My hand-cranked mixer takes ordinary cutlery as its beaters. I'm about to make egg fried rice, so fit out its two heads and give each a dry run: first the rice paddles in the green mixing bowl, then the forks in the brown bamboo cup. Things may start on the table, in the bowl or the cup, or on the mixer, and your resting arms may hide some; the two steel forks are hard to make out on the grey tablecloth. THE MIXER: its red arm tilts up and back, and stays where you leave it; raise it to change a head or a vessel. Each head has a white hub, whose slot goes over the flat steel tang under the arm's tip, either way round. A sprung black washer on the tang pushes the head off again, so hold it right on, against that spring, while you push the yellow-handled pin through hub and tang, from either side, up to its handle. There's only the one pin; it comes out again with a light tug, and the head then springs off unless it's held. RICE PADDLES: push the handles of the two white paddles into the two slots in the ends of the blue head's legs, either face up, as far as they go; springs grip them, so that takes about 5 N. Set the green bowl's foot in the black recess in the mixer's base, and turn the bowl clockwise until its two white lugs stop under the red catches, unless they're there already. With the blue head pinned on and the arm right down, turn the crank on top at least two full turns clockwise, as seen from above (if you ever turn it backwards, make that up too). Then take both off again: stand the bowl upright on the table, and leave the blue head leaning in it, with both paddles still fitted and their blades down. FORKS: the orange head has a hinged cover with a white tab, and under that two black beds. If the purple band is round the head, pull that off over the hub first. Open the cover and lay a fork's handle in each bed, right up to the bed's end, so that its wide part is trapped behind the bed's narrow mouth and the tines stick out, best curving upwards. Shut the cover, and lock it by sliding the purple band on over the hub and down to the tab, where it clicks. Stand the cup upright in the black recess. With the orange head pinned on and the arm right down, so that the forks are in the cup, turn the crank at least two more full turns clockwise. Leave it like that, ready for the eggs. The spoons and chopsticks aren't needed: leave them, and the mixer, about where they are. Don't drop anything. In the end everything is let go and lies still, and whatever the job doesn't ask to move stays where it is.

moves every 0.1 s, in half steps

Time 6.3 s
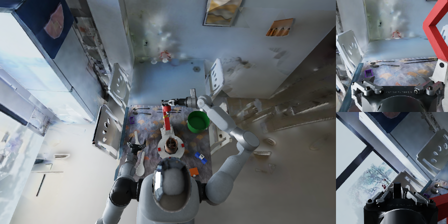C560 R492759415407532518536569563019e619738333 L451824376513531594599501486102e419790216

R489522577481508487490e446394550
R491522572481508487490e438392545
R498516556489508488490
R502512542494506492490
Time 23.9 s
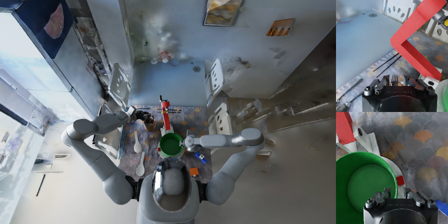C560 R538838364491596527599511494030e623720330 L472807416558564550567497426031e395692324

R502472498 L515484487513504483500e461534480
R502440502502498500500 L510488492511502485500e467532481
R502418510506498500500e532492465 L512484497511500485500
R502442506e529510471 L508490498508500490500
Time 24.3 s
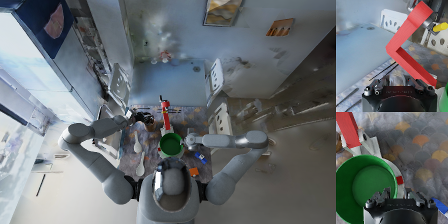C560 R538828363491596527599511495031e627719325 L474805415565554554566496425031e390698321

R516452501514490507500 L510488494509502488500
R538450496524482509500 L516480493515502483500
R534466495516490505500 L510490494509502488500
R534482493518488505500 L510488494511502487500
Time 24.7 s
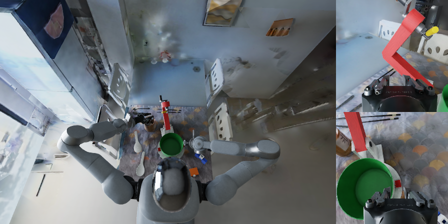C560 R543820364483591538599516507031e638720310 L477802413570544556564496423031e387702320

R544486498526480509500 L514478495517502483500
R557492485528480511500e571548331 L514482491515502481500
R560492487530482511500e554552319 L518480491515502479500
R561498479528488511506 L516478493517502479500e473558485
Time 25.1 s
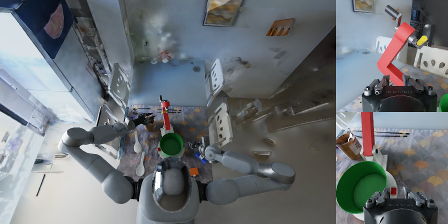C560 R551817363468578554594519527032e649727280 L481798411577527558561496421031e385709320

R565496481530492511506 L512480493517502481500e471566481
R565496477532498511507 L508476496519500479500
R567498475534502510500 L512476495519502479500
R567502469534504510500 L512482493517502481500e490556496
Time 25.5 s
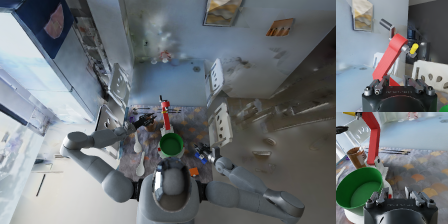C560 R561813359458557571591519538039e648732247 L484794409580508559559497419031e381720318

R573510469532508509500 L514480493517502481500e485568489
R572524459530500507500e477474433 L508476498517500479500
R570534449526492505500e486470463 L510480498517502479500
R554536464512496499500 L502486502511500487500e482576465
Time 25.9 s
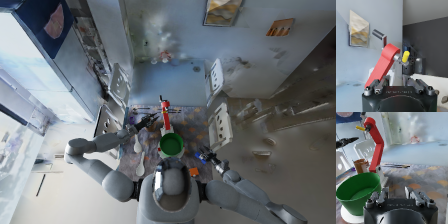C560 R570815352452537580588517545039e643729233 L488790407582491557557498418031e379736314

R551540466506496496506 L496488504510498490500
R544532458512490497506 L502480500513500487500
R556544454510492498505 L504488496511500487500
R554548452510490496500 L502488500511498487500
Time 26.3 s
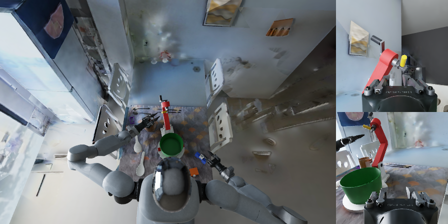C560 R576819345447530579584514552045e643728232 L490788406581481555556499417031e378747310

R550552450510488496500 L504484500513500485500
R548550456508488496500 L506484498511502487500
R544554460510488496500e505532512 L502486500511500487500
R540556462512486495500e485566471 L504484500513500487500e522582465
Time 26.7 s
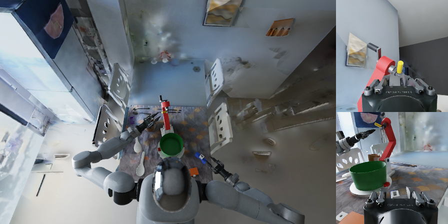C560 R582828334437523574577509563045e644732235 L492784404580468551555502416031e380764303

R541556468510490498500 L504490498511500487500
R536534488508498498500 L496494504506498492500
R526532497506498498500e472558461 L496494504506498494500
R516532495506494498500e468564461 L500492500506500494500e517538483
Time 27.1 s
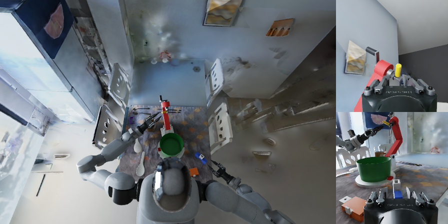C560 R586835330432519570572505569045e640745228 L493782403577460549554502416031e384774300

R520534497506498498500 L500494500506500494500
R518528499506498498500 L498496502504498496500
R514526495e469550471 L498496502504498498500
R514522497504500498500e462550466 L500496500504500498500e517534481
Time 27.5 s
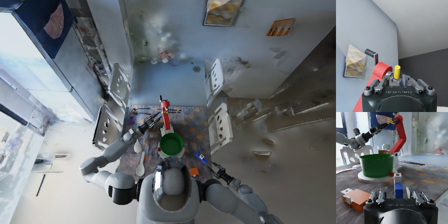C560 R586840328429517568570503572045e635755224 L494781403576456548554503416031e387779298

R516516501 Le521538479
R518516503504500498500 L496500502504498496500
R512520497e467544479 L496498502
R514518497502500498500e457548470
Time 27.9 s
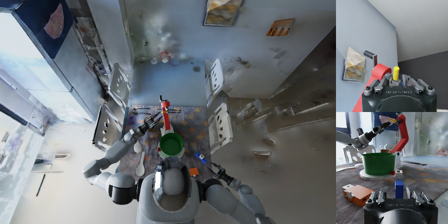C560 R587842328427516567568501574045e631761222 L494781403575454547554503416031e390784295

R514508503 Le513522485
R516504507 Le513522485
R510504504 L496500504
R510506500
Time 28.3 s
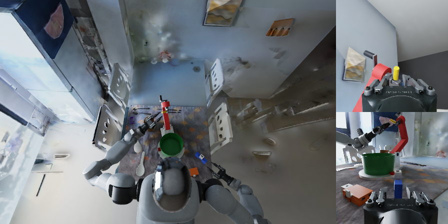C560 R588843328427515567568500573045e628764220 L494781403575454547554503416031e391786294

R510504500
R508504500
R504504500
hold
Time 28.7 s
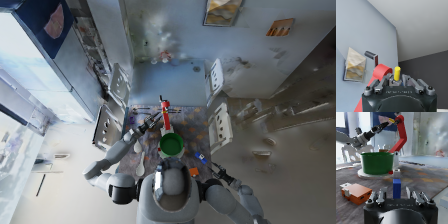C560 R589843328428516568569500573045e627765219 L494781403575454547555504416031e392787293

hold
hold
hold
L512494505504498498500
L525490511508496496500
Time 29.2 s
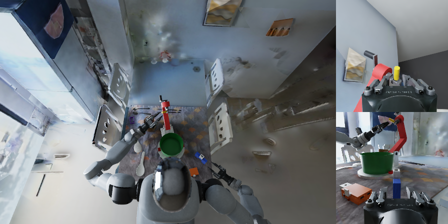C560 R589843328428516568569500573045e626766219 L496781404574453547555505417031e393788293

R485514515e466544490 L529484513508496496500e548546496
R469530531e450572494 L525486513508496496500e550550490
R462520546 L513488513504496496500
R462512548502498502500 L511490512
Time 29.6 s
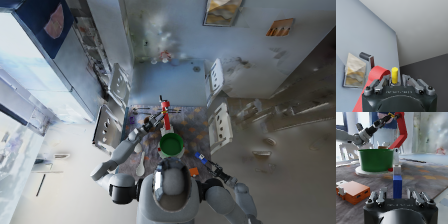C560 R584848332428517568569500572045e621774219 L500779405573449546557507418031e401795293

R460508542e466550509 L504492508500498500468e525524485
R460504542e458552506 L502494502500500500468e531530479
R469498533502502502492 L498496498500500498478
R479494527504500500492 L498498498502500500486
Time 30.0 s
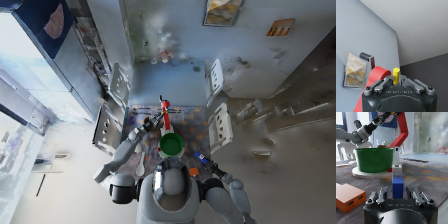C560 R577851339428517567568501573044e615782220 L501778406573449547557507418014e405799291

R487496513502500500460 L498498500500500500486e514512489
R492494506502500502460e488510499 L498498500500500500486e514512489
R496494502502500500472e490508498
R498496504502500500478
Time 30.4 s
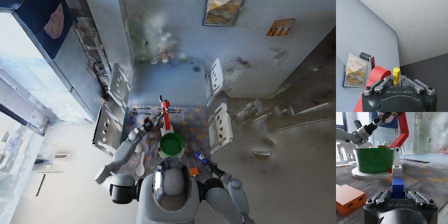C560 R575851340428516568568501573022e613784220 L501778406572449547557506418014e406800290

R500496504500500500478
R498496504500500500478
R498496502 L494490496494498510490
R500496502 L492482490489496519490
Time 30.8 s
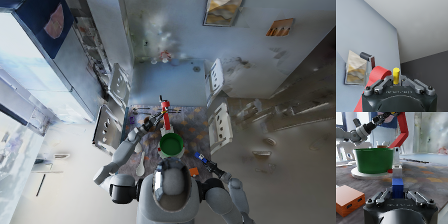C560 R575850341428516568569501573022e613784220 L500777406574454549558507419014e404799288

L483474483493498516490
Re480514497 L485476483496498506490e479490473
Re476518497 L487482487498500502490e493500476
R500484504 L487482483
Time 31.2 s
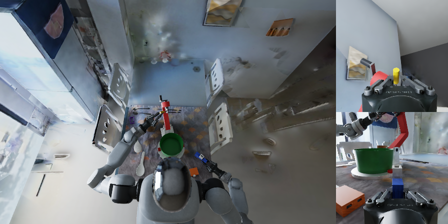C560 R575850341428516568569501573022e611785220 L497773403576460551558507419014e398796284

R500472502 L479478481
R500478498 L485486487
R500494496 L498496494
R500502496
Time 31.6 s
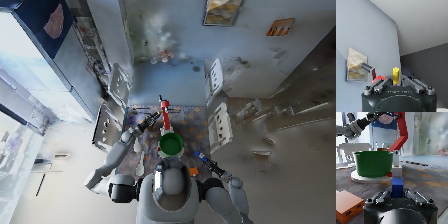C560 R575846341428516568569500573022e611784218 L495771401576460551558508419014e395794282

R502502496
R502502496
R502502496e488508499
R498502498e488510499
hold
